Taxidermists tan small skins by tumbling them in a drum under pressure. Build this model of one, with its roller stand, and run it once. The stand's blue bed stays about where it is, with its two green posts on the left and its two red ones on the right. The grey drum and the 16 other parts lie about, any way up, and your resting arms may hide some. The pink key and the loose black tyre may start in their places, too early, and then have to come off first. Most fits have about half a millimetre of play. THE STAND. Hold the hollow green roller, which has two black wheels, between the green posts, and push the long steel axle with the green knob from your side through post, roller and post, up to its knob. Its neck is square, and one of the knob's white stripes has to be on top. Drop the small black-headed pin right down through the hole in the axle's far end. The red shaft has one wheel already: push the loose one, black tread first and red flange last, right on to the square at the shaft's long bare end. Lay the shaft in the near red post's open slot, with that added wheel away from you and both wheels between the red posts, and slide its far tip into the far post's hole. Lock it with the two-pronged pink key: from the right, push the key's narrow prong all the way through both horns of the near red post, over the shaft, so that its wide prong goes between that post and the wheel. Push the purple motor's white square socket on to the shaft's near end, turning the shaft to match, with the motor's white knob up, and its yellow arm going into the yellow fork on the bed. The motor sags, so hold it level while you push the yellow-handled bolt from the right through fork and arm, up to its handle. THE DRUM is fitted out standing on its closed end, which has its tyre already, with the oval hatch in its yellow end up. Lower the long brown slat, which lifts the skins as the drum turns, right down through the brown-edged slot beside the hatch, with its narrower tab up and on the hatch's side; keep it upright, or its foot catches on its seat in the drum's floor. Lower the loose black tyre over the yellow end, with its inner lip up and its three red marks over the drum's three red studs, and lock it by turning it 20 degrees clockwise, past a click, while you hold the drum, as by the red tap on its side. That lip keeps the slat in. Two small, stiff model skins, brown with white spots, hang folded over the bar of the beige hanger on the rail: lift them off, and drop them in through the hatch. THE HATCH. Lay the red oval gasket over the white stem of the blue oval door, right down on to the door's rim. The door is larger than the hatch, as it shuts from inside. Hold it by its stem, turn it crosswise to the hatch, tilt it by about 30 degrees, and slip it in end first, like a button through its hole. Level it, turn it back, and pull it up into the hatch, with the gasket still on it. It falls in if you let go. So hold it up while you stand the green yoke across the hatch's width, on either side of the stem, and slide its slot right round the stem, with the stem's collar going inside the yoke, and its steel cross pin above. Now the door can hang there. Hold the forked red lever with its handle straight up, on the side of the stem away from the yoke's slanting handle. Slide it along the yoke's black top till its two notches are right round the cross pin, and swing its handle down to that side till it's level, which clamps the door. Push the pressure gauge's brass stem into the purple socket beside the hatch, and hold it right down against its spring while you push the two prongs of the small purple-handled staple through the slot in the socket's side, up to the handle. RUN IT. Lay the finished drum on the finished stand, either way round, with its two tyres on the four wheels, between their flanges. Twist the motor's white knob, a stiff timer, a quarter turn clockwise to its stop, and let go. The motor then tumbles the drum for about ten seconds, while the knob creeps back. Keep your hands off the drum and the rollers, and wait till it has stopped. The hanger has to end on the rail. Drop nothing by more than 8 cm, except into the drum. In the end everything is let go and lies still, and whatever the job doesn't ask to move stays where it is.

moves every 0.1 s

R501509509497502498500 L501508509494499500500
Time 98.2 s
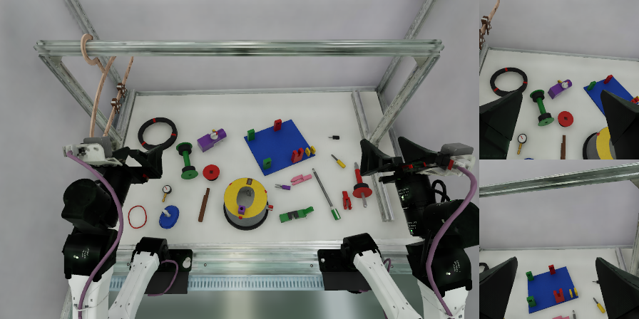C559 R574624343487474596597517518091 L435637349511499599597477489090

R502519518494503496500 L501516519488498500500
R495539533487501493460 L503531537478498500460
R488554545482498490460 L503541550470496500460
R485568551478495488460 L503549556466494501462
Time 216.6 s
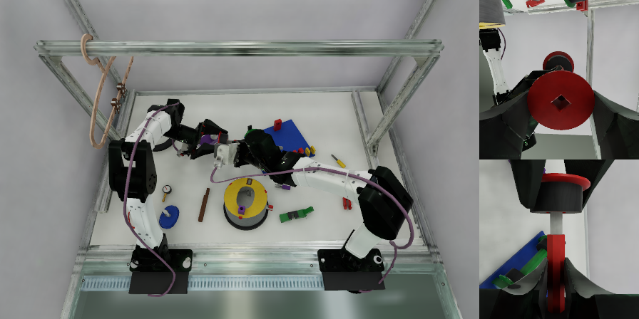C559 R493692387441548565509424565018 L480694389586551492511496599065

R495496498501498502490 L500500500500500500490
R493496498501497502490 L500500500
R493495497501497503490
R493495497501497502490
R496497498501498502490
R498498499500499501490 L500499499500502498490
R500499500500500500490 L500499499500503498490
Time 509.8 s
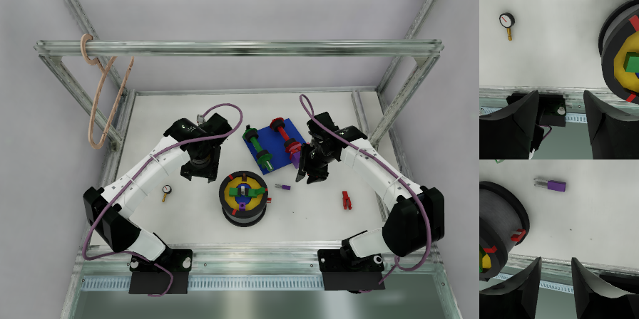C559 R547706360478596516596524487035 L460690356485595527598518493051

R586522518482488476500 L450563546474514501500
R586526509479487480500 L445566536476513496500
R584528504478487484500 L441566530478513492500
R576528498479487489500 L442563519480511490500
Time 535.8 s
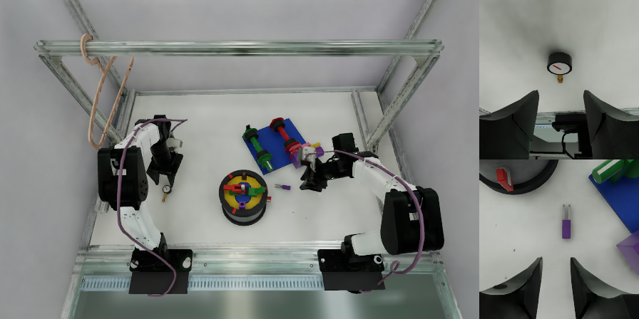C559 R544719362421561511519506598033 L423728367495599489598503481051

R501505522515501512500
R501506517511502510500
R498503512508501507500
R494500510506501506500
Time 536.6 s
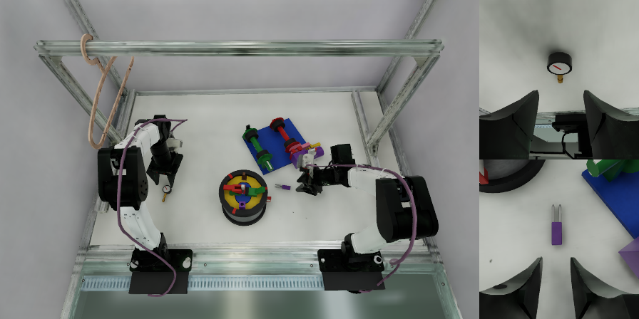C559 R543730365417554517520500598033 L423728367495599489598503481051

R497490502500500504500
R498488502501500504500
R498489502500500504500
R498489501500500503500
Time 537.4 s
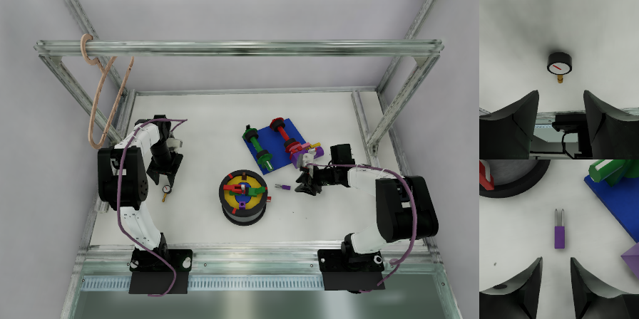C559 R542728364416551516520502598033 L423728367495599489598503481051

R500494503
R500496504
R501498503
R501499502
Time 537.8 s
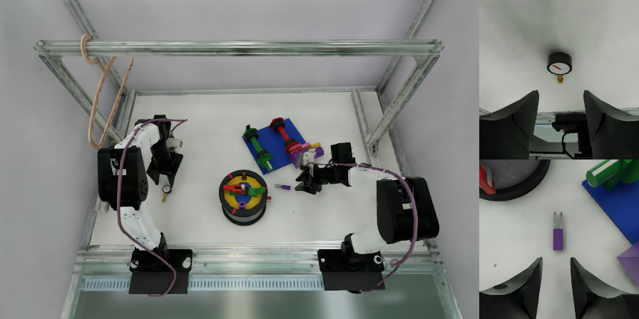C559 R541727365416551517520501598033 L423728367495599489598503481051

hold
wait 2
R496508502 L499508500
R492514503 L498516499499500499500
R491516504 L498518499
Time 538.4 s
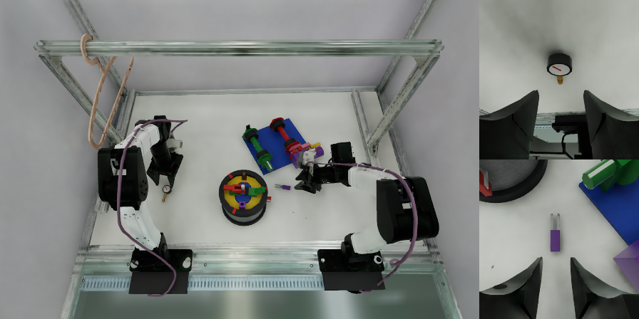C559 R541727366415550518520500598033 L422729367495599488598503481051

R490521502 L498521500
R490523499 L498521501
R492524497 L499522501
R494522497 L499519500
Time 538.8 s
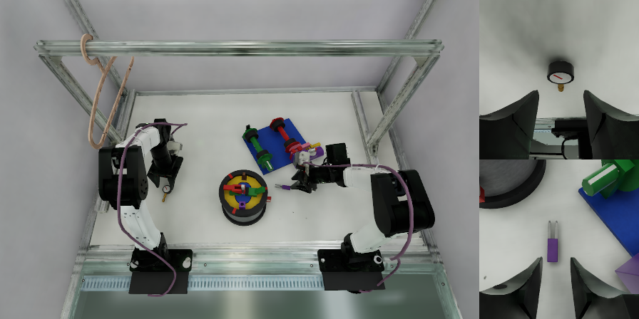C559 R538729367414549517519500598033 L422733367495599489598503482051

R496521497 L499518501
R496520498 L499517500
R496521497499501497500 L499519500
R495522496499501497500 L499519499
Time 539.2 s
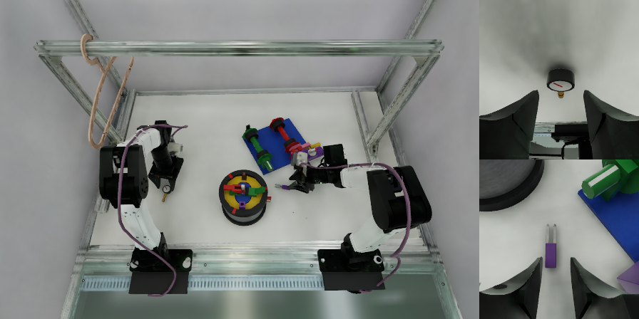C559 R536731368414548517519500598033 L422735367495599489598503482051

R497520495499501497500 L499517499
R499518495499501497500 L499514499
R500515496499501497500 L499511499
R501515495498501497500 L499510499
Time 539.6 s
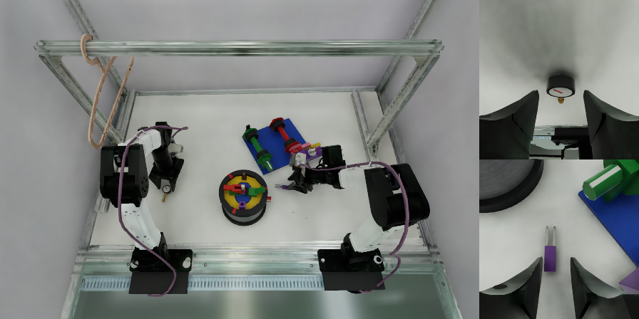C559 R535732368414548517519499598033 L422737367495599489598503482051

R501515494498501497500 L499509498
R501515494498501496500 L499509498
R501513494498501497500 L499508498
R501508497 L500505499
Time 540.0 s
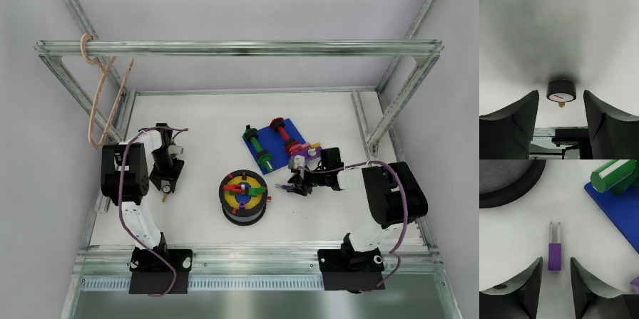C559 R535735367415550517520500598033 L422739367495599488598503482051

R501504500
hold
hold
hold
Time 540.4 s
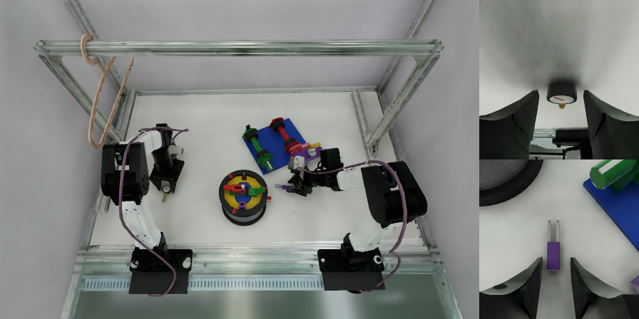C559 R535736367416551518520500598033 L422739367495599488598503481051

hold
hold
R500500499500500500467 L501500500499500500466
R500500499500500500467 L501500500499500500466
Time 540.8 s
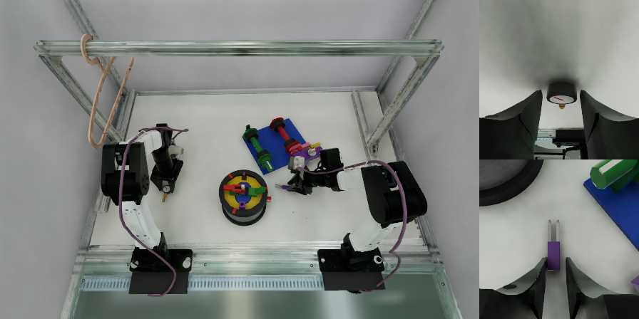C559 R535736367416551518520500598018 L422739367495599488598502481037

R500500499500500500478 L501500500499500500475
R500499499500500500488 L500499500499500500487
R500499499500500500488 L500499500500500500487
R500499499500500500488 L500500501500500500487
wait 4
R501493491495500499490 L502489497499500499490
R502486482490499498490 L504477493497500497490
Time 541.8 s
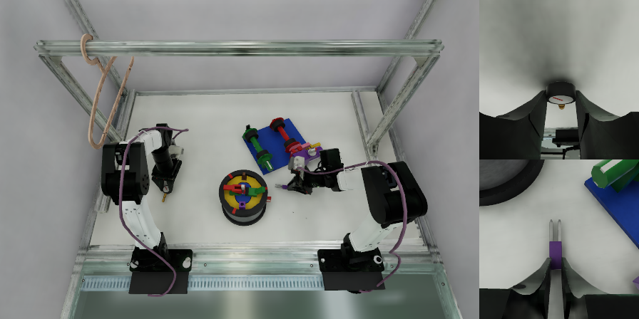C559 R536736366416551517521502598013 L422739366495599487598502481031

R504472474488499497490 L517466489504503491490
R506461472489498497490 L530457487511505486490
R507448471492498498490 L547446481521510478490
R509441468493498498490 L560440475527515472490
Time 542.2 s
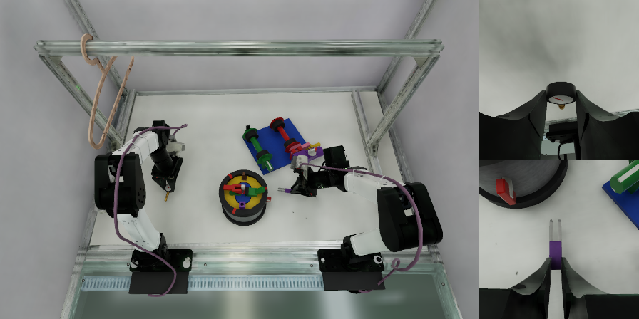C559 R537725358417554512520509598013 L429728363507600497597493477031

R508438462494498497490 L573437477531522465490
R507437458495499497490 L580436482533527460490
R499436458498498497490 L581434488534531459490
R491436458500498497490 L580432490535534459490
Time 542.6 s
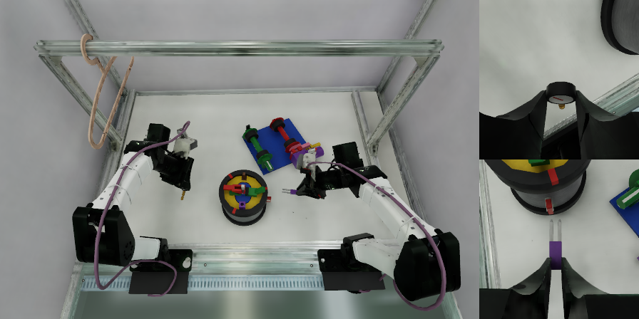C559 R537705348417554512518505598013 L450708357541588522583474450031

R479442468502498499490 L576428487536536460490
R472447479504499501490 L573425483538538461490
R466465493505501503490 L568428480539538463490
R461477504505502505490 L564431477539538465490
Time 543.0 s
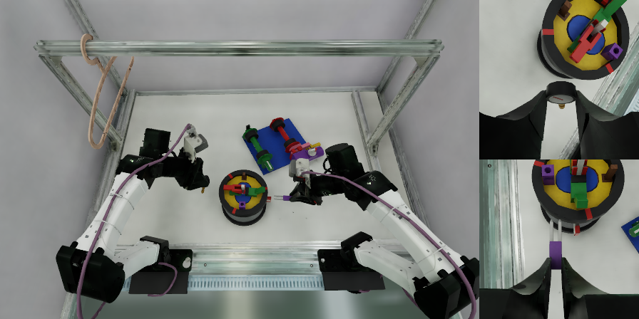C559 R530692338416553508510502599013 L467691353571564528556472422031

R459492514506503507490 L558445478537535469490
R458504518505503507490 L553456480534532472490
R463517515503503505490 L545474484529526477490
R467521512501503504490 L540485488524522481490
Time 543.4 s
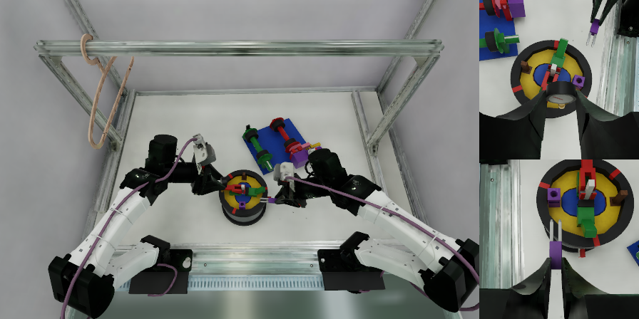C559 R518696337414551505507502600013 L483682346592536515521488403031

R472516510502503504490 L533493490519517484490
R476508509503503505490 L529496489516515485490
R479507508502502504490 L525499488513513487490
R482511505501501501490 L522500487510512488490
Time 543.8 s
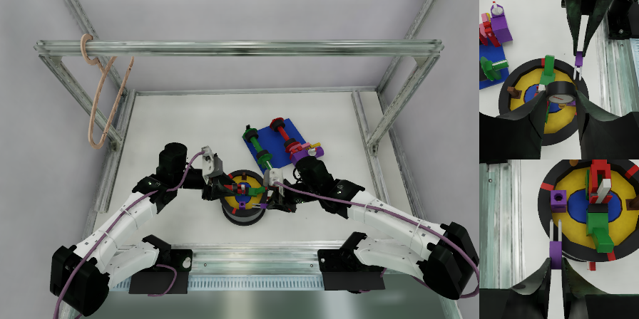C559 R512703335414552504507504600013 L491686342596527505507496400031

R487508505 L518499487509510489490
R490502506 L515499487508509490490
R493495509503502503490 L510504488505507493490
R494495509503502502490 L507509489503506495490
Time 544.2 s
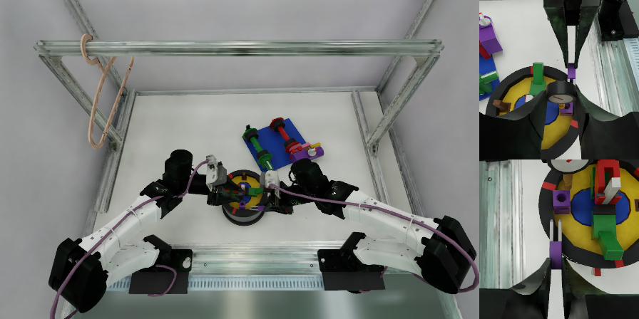C559 R511706335415552503507505600013 L495690339597523500500499400031

R495495508502501502490 L505506492502504496490
R495496508502501502490 L503500494502503496490
R496496507502501502490 L503493495503503495490
R496495506502501502490 L503494496503502496490
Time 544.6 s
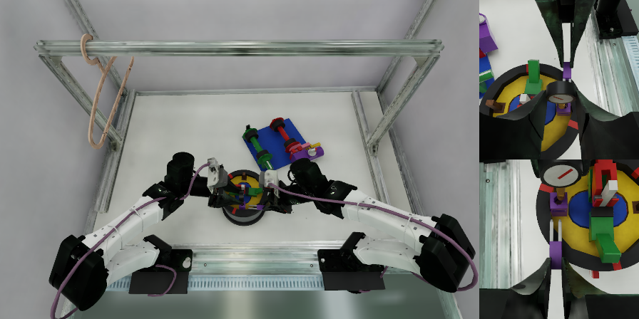C559 R510706336415552504507505600013 L495692338597522498499499400031

R498495505 L502494495503502496490
R499496503 L502495495502502496490
R499497502 L502494496502502497490
R500497502 L501493498503502497490
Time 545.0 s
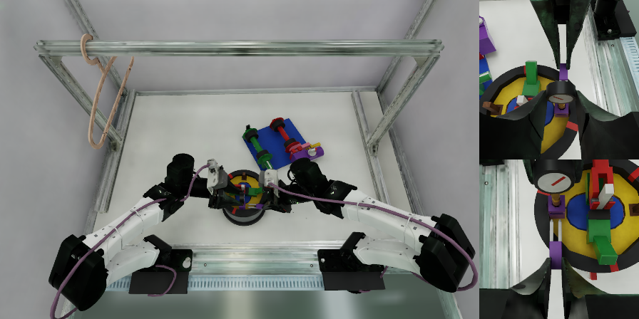C559 R510705336414551504508504600013 L496692337598521497497499400031

R500497502 L501493499503501498490
R500497502 L500495499
R499497500
R499497500
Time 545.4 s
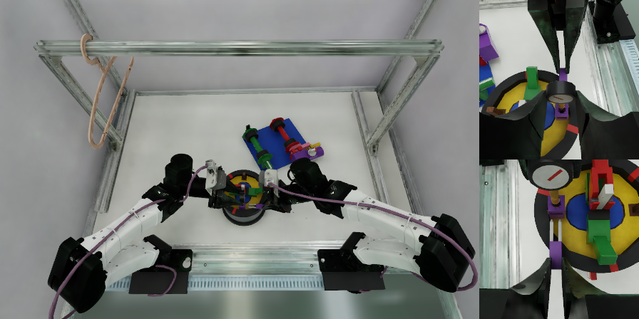C559 R510705336414551505508504600013 L496690337598519497496502400031

R499497500 L500502501
R500498501 L500502501
L500502501
L500502501
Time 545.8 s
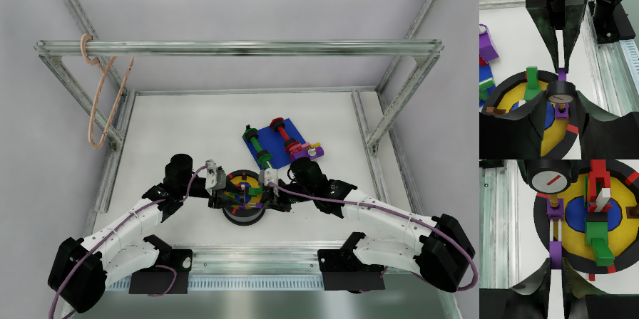C559 R509704337414551505508503600013 L496690337598519497496502400031

L500502501
L500502501
L500502501
hold
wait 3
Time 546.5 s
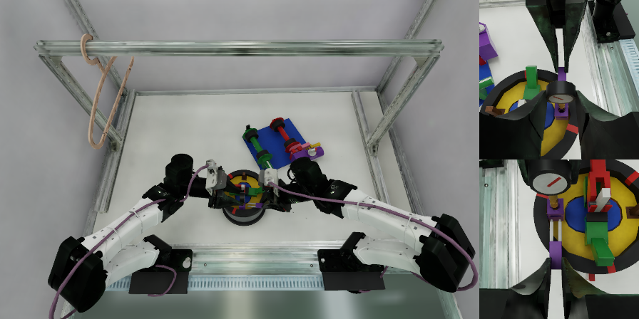C559 R509704337414551505508503600013 L496690337598519497496501400031

hold
R499503499502499501490 L500502501499501500490
R499504500504498502490 L500504502498501501490
R499504501504498502490 L500505502
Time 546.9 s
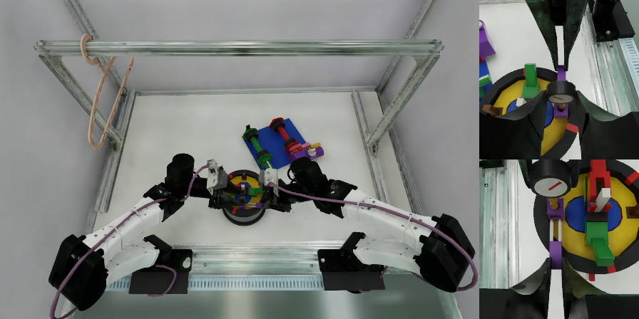C559 R509704337414550505508503600013 L496692337598520496496499400031

R499505501504499502490 L500504500
R500506499503499501490 L500503500
R500507498 L500505500
R502507499 L500505499
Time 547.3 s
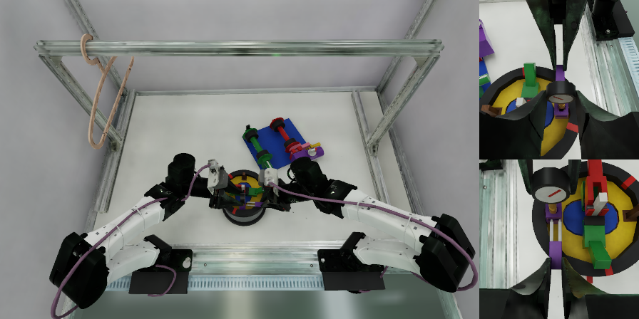C559 R509704337413549506507502600013 L496692337598520496496499400031

R502507499 L500505499
R502506499 L499505499
R501502500 L499505499
R499499501 L499505500
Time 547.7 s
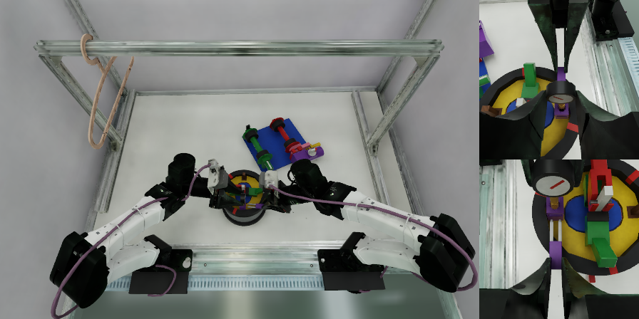C559 R509706337413550505507501600013 L496692337598520495495499400031

R499498501 L499505499
L499505500
L499505500
L499504500
